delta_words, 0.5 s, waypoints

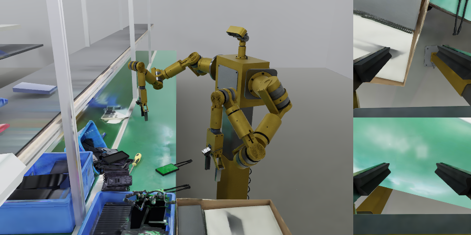R -225 777 2095, 4 100 -1, -31 2 95, 91. L 163 750 1271, -2 100 2, -34 -2 94, 91. Camera 934, 0 34 94, 100 0 0

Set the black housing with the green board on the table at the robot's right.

R right 68 down 82 near 188 tipnear 2 ccw 3 tipright 1 L left 2 away 2 tipaway 0
